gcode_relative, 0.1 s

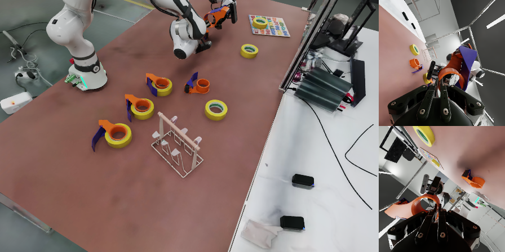R 417 42 233, -2 100 -1, -77 -2 -64, 8. L 458 75 223, 3 -100 5, -36 4 93, 9. Camera 851 -1134 873, -22 55 -80, 89 45 6

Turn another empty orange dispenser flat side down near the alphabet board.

T1 G91 G1 X0.3 Y-0.3 Z-0.6 A0.1 B0.1 C0.1 S42.4
T2 G91 G1 X-1.4 Y0.1 Z1.2 A0.3 B-0.3 C-0.4 S0.2
